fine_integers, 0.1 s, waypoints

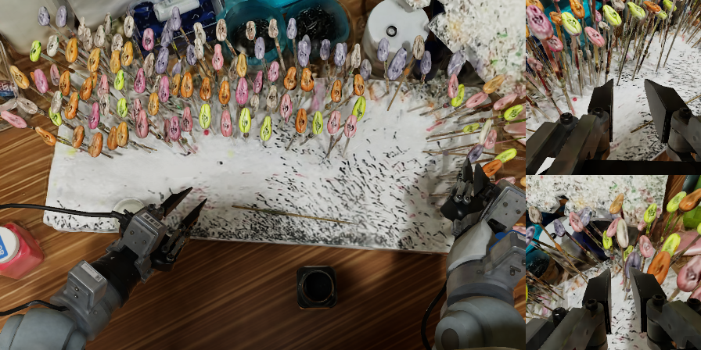R 348 -288 244, 80 -24 -55, -44 -86 -26, 16. L 341 105 217, 67 -62 -41, -68 -74 2, 26. Camera 112 26 1210, 25 -2 -97, -8 -100 0
34846,-28828,24436,-26221,8327,-14893,1640,34101,10523,21696,21862,-8359,14082,2585

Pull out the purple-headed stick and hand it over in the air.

35291,-28199,21583,-25612,11179,-14770,1523,35207,4665,20987,20568,-9362,13993,2510
